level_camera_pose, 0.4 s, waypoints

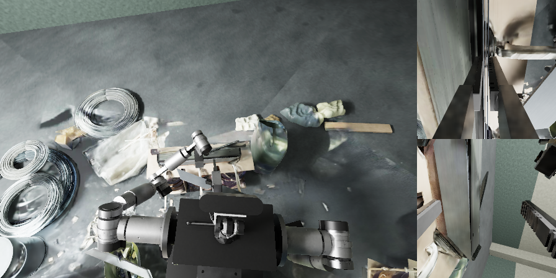R 45 1134 453, -7 32 94, -6 -95 32, 75. L -40 1176 511, 0 100 5, 9 5 -100, 6. Camera 1255, 1 88 48, 100 -1 0
R511784363493532594494405532075 L490794378500600505509505400006

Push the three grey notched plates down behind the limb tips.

R511784363493532594494405532076 L490795378500600505509505401000
